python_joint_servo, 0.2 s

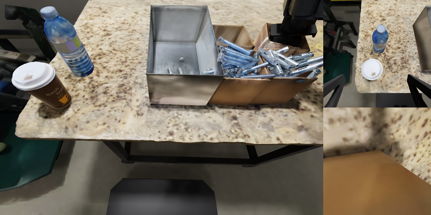R joints -98 39 121 -74 -104 -54 75, 631 -377 45, -10 -30 -95, -34 -89 32, 7. L joints 114 -74 -83 147 83 73 -86, 421 302 273, 65 0 -76, 1 -100 0, 99. Torso joints 100. Base. Camera 219 24 358, 52 -1 -85, 2 -100 2
right.servo_j([-1.710, 0.675, 2.110, -1.298, -1.816, -0.950, 1.309])
right.gripper.move(0.007)
left.servo_j([1.993, -1.299, -1.455, 2.567, 1.453, 1.269, -1.505])
left.gripper.move(0.099)
torso.move(0.100)
base.move(0.000, 0.000, 0.000)

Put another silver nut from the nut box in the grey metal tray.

right.servo_j([-1.771, 0.674, 2.132, -1.306, -1.816, -0.944, 1.379])
right.gripper.move(0.001)
base.move(0.000, 0.000, 0.001)
